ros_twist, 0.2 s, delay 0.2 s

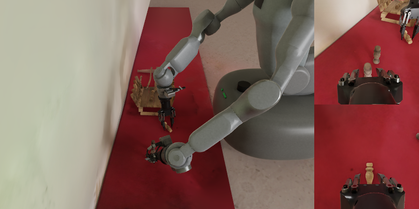R 457 2 13, -11 17 -98, 86 51 -1, 45. L 531 237 40, 36 -63 -69, -87 -50 0, 45. Camera 485 1060 920, 2 -81 -58, -100 -3 0

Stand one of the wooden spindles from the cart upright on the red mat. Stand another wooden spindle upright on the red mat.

right_twist: {linear: {x: 0.055, y: -0.055, z: 0.117}, angular: {x: -0.02, y: 0.05, z: -0.10}}
right_gripper: {position: 0.046}
left_twist: {linear: {x: -0.036, y: 0.000, z: 0.123}, angular: {x: 0.00, y: 0.00, z: 0.00}}
left_gripper: {position: 0.046}
